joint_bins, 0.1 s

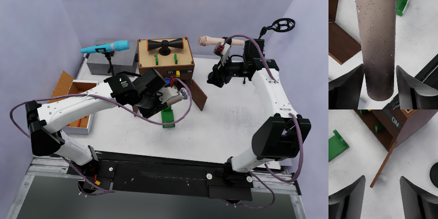R joints 0 88 84 -46 -45 -45, 375 -200 257, 45 72 -54, 87 -49 7, 47. L joints -56 82 82 -59 -10 9, 207 57 219, 42 -32 -85, -83 -50 -22, 41. Camera -188 -13 849, 53 2 -85, 7 -100 2

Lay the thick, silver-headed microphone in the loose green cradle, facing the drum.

128 128 128 128 128 128 142 123 131 126 128 125 113 0
